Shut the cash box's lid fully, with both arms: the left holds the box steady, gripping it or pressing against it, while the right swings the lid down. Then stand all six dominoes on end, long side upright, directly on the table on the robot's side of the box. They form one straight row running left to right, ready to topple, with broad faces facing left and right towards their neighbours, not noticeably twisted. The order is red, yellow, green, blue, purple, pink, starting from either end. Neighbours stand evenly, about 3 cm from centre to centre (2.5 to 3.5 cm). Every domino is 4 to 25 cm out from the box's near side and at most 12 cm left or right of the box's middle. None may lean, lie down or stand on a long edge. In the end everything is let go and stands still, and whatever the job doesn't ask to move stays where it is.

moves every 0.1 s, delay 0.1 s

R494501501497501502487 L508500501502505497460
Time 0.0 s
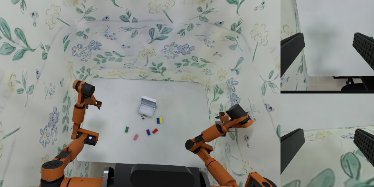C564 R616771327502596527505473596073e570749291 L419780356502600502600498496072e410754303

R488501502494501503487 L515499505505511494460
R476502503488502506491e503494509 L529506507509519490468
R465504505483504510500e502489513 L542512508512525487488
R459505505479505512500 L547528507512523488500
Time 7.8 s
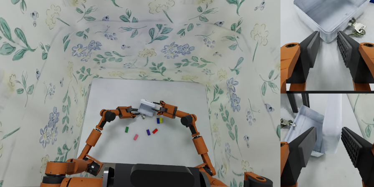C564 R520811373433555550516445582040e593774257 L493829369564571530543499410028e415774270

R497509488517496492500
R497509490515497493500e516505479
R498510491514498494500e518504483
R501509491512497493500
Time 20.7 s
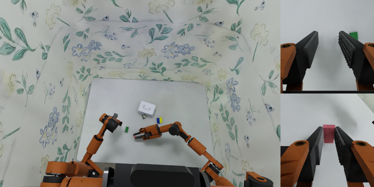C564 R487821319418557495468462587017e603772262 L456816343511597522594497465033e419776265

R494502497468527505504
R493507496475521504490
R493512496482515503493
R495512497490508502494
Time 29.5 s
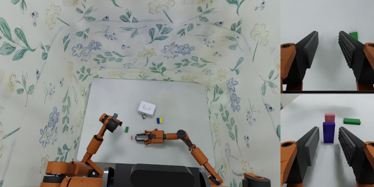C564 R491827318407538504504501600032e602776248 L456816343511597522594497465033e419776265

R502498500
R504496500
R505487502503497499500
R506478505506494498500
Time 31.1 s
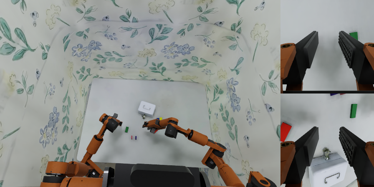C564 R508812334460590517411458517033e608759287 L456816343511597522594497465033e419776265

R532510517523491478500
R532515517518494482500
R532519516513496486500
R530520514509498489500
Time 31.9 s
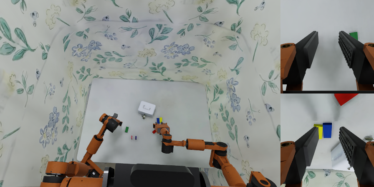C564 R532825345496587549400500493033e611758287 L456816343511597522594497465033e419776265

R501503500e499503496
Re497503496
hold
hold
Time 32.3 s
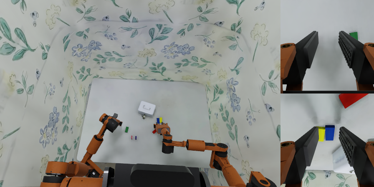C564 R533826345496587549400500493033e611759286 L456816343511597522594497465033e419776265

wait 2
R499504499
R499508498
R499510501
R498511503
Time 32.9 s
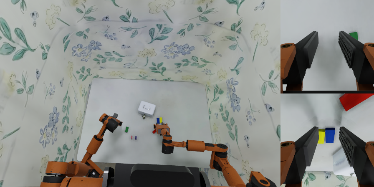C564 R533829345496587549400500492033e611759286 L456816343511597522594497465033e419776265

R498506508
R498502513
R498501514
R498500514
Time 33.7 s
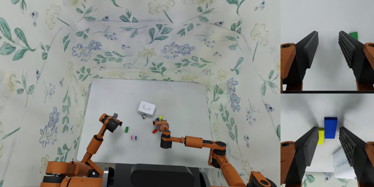C564 R532831353496587549400500493033e609758288 L456816343511597522594497465033e419776265

R501500493
R501500493
R500500496
hold
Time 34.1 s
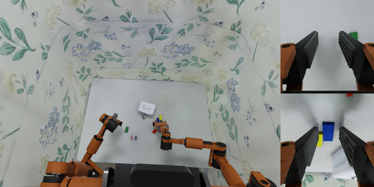C564 R531831350496587549400499492033e609758287 L456816343511597522594497465033e419776265

hold
hold
R501501500500501499500
R501503501500502499500
R501502501500501500477
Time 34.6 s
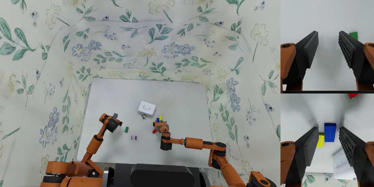C564 R532831350497587549400500494033e609758287 L456816343511597522594497465033e419776265

R500500500500500500477
R500500500500500500485
R500501500500500500493
R500501500500500500493
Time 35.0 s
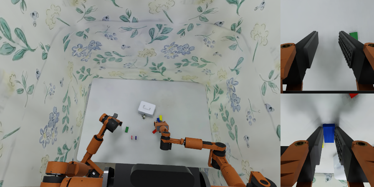C564 R532831350497587549400500494018e608758287 L456816343511597522594497465033e419776265

R500500500500500500493
R499496499499502500490
R498492498498503501490
R492484492492510504490
R487478487486517507490
R479479481479524512490
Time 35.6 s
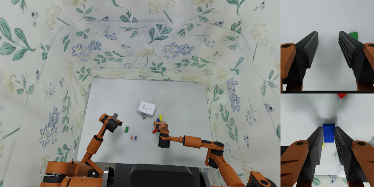C564 R529825347498592539401494509017e603758289 L456816343511597522594497465033e419776265

R475482478473530516490
R475489478472531519490
R477496478472530520490
R478499477473529523490
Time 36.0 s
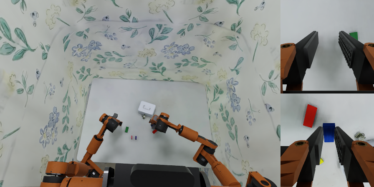C564 R519820338480598504420482558017e596758288 L456816343511597522594497465033e419776265

R479499478474528525490
R480501477475529527490e522524467
R480501477477530528490e524528454
R481504475479529527490
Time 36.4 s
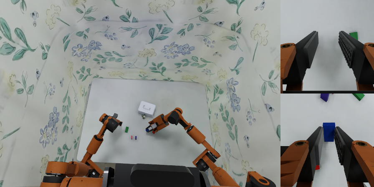C564 R508820328439579489463484591017e600767273 L456816343511597522594497465033e419776265

R479505473481529527490
R481511475485523521490
R484514478489517515490
R490513486494509509490
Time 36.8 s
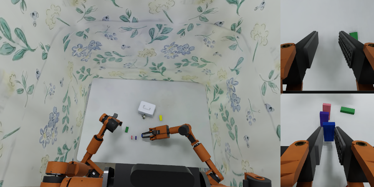C564 R500823319415553502501499600017e602775250 L456816343511597522594497465033e419776265

R496514492497503504490
R499509499
R500504499
R500502500e506500502
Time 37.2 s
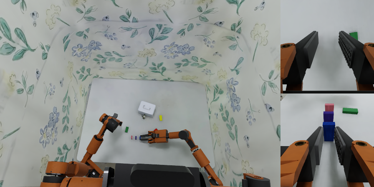C564 R499827317413549503504501600017e601777244 L456816343511597522594497465033e419776265

Re506500502
hold
hold
hold
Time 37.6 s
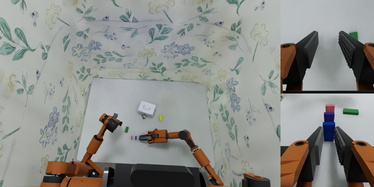C564 R498827317413549503504501600017e602776245 L456816343511597522594497465033e420776265

R501500500500500499518 L506503497499498500505
R501500500500500499518 L513506493498496501505
R500500500500500500515 L526513487496493502500
L534519483494490502500
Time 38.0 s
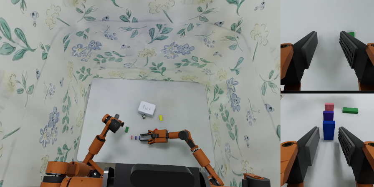C564 R498827317413550503504501600033e602776245 L461819340507598520596498472036e424776264

R502497500 L532519485494492502500e519498501
R504495500 L525517488496494502500e508498505
R507491504507500498500 L513511494498497502500
R508488507514500495500e513501491 L504505499
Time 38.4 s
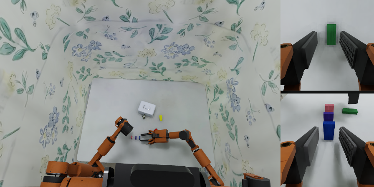C564 R500825318414551505504496600033e604777243 L471826333503599513598500481036e430776264

R507486513526500491500e511501482 L501502500
R506487519535499488500 Le487499508
R504488521540499486500 Le484499510
R503488522542499484500
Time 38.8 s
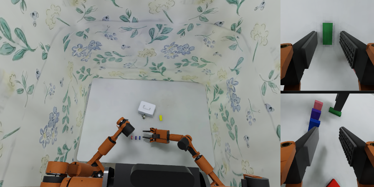C564 R504820326425558532498450587033e605777234 L471827333502599513598500482036e429776265

R504487522539498479500
R506486523536498475500
R512485520528498469500 Le489499507
R517486516521498464500 Le488499508
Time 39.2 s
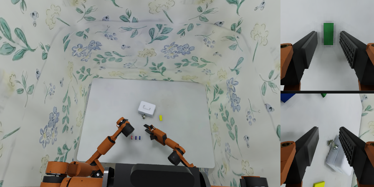C564 R508815335448562559466421552033e597776227 L472827333502599513598500482036e427775266

R525486506507496466500
R531487496494496470500e488499549
R534494485482494484500e503500554
R535497479475492497500
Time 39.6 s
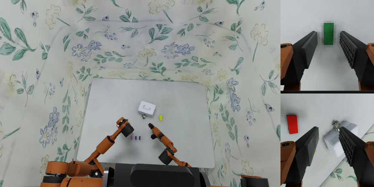C564 R518811334471579554435442549033e590776235 L471827333502599513598500482036e426775267

R532503479472493510500 Le490498507
R526507479471494519500e535500526 Le490498507
R522508480473495520500e539500521
R520509481476495520500
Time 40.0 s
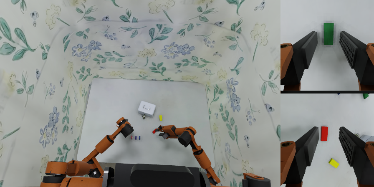C564 R531813323448585510439454564033e600776249 L471827333502599513598500482036e424775269

R514506487483497515500
R508503492489498509500
R504501497495499504500
hold
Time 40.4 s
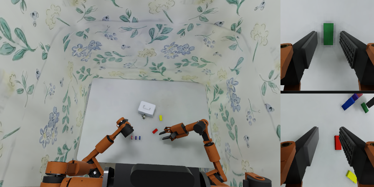C564 R535815318434575494444456570033e608775252 L471827333502599513598500482036e423775269

hold
hold
L501504500
L501507501
L500511501500501500500
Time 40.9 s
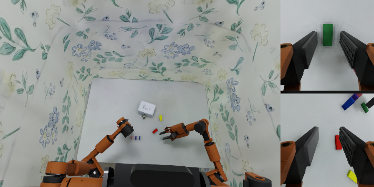C564 R535815318434575494444456570033e608775252 L472828334503599514598500482036e423775269

L500514502
L500510501
L499506500e494499502
L499503500500501500474e494499503
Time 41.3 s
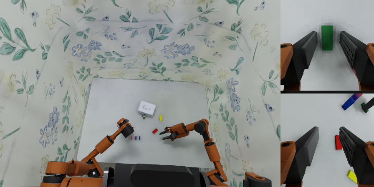C564 R535815318434575494444456570033e608775252 L472832334503599514598500481036e422775269

L499501499499501500474
L500500500500500500483
L500500500500500500494
L501500499500500500493
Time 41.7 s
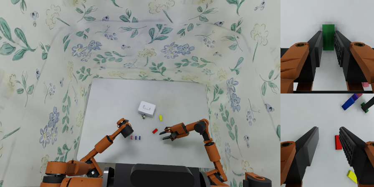C564 R535815318434575494444456570033e608775252 L472832334503599513598500480017e421775269

L500500500500500500493
L500496501500499500504
L501491501500498500500
L508483508500491500500
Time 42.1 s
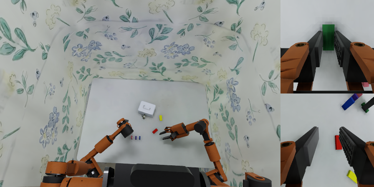C564 R535815318434575494444456570033e608775252 L472831334503599513598500481017e424774270

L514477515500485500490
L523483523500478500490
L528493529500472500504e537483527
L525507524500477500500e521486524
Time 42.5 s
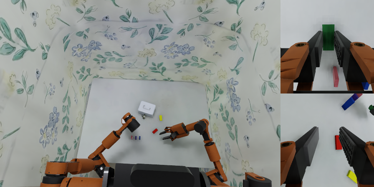C564 R535815318434575494444456570033e608775252 L481825343498599513599500516017e435771276

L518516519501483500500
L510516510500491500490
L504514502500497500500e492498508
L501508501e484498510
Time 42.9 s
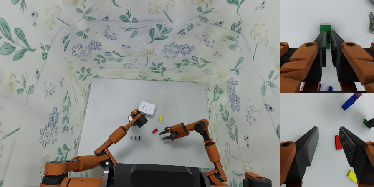C564 R535815318434575494444456570033e608775252 L487831348496599513595500532003e440767281

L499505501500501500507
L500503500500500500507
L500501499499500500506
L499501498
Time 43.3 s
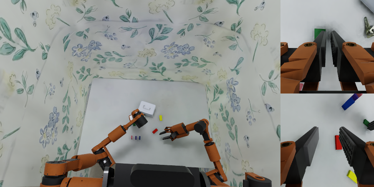C564 R535815318434575494444456570033e608775252 L488831350497599514595498532008e438767284

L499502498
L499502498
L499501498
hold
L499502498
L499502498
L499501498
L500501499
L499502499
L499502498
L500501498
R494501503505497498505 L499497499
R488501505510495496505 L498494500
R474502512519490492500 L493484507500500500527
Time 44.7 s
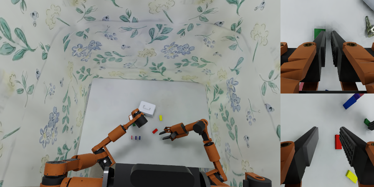C564 R533816320437578497439454565036e606775253 L487830349496599513595499532008e437766286

R461504518527485488500 L489472516500500500527e485488524
R450509521530482484500 L482461526500500500517e481481536
R443512524531480482500 L476452535
R440512526529479480500e467486532 L476454537
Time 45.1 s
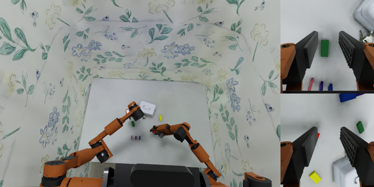C564 R514820330456588518415452524036e596772259 L480815359496599512595500532033e433760296

R441512527527480479500e462479539 L477460535
R448508525525480478500 L482475527
R453503522522481477500 L488488518e486485517
R464502516517485481500 L495495509e488491511
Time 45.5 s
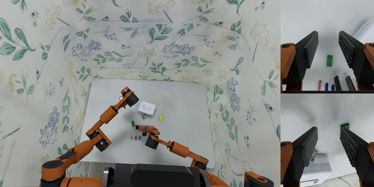C564 R494825340476590537403479488036e582765271 L473804370496599512595499532033e430752306

R476501511511489487500e472477520 L498499503
R488503506506494493500e488484519
R496503504503498497500
R499502501
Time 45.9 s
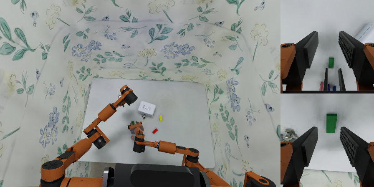C564 R485826344486587547404500472036e570757279 L471803372496599513595500532033e427750308

Le495498502
Le495498502
hold
hold
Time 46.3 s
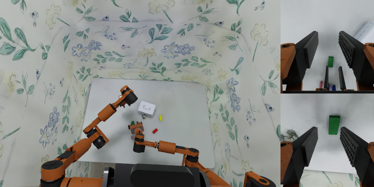C564 R486826345487587547404501472036e569757279 L472803371496599512595500532033e427750309

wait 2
R498503499
R495506497
R495509497500501500500
R495511497500502500500e495495505
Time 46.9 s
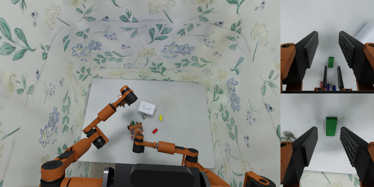C564 R484829344487587548404500473036e568756279 L472803371496599512595500532033e427750309

R497509498e499494509
R500505500
R501502501500500500474
R500501500500500500474
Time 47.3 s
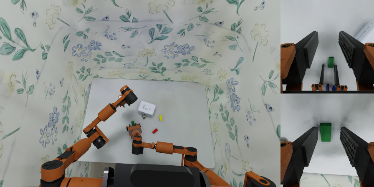C564 R483831343487587548404500474032e567755280 L472803371496599512595500532033e427750309

R500500500500500500482
R501500500500500500493
R500500500500500500493
R500500500500500500493
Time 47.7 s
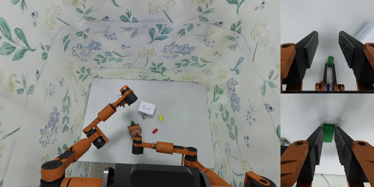C564 R483831343487587548403500474018e568755280 L472803371496599512595500532033e427750309

R501496500499501501490
R502491500499502501490
R509479499496509506490
R515468497492516512490e524501515
R522462496488523517490e532504514
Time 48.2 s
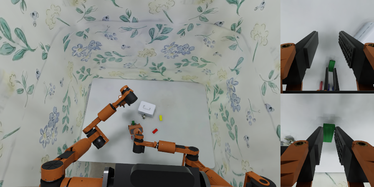C564 R486822342484588544401488488018e573757281 L472803371496599512595500532033e427750309

R530460497485528521490
R532471495480529522490
R533482492476529523490
R528490490473528523490e535515490
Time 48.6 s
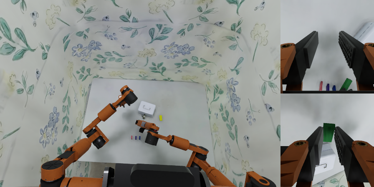C564 R498809339469591529416460537018e586762280 L472803371496599512595500532033e427750309

R525498488471527522490e534513489
R521499486470526523490
R516500483469526523490
R510504479469524523490
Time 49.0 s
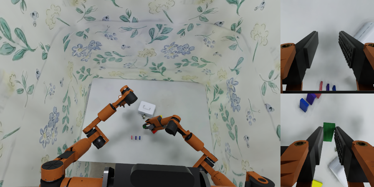C564 R507808332444583507457464583018e597769269 L472803371496599512595500532033e427750309

R506508476471523523490
R502517475475521521490
R498527473478517520490e513513448
R498531479484513516490e511508461
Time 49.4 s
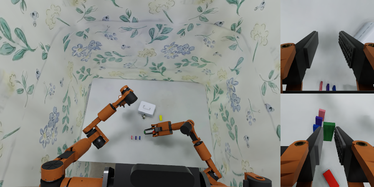C564 R506814321420559501494491599018e601775252 L472803371496599512595500532033e427750309

R498533483489509512490
R499526489493505506490
R500517496497502502490
R499509499
